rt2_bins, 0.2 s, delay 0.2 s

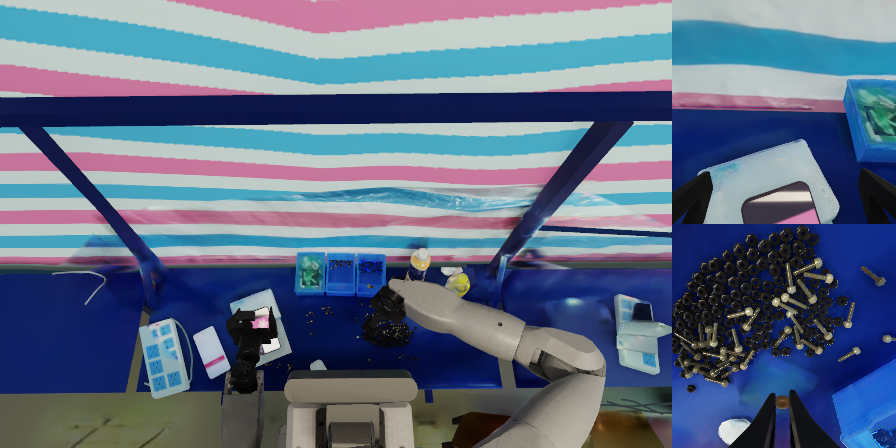R 452 -136 69, 1 0 -100, 68 74 0, 8. L 439 252 142, 92 0 -39, 1 -100 2, 89. Camera 63 20 1421, 46 0 -89, -1 -100 0

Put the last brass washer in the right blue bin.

0 145 135 131 129 128 116 240 128 128 128 128 128 128 3
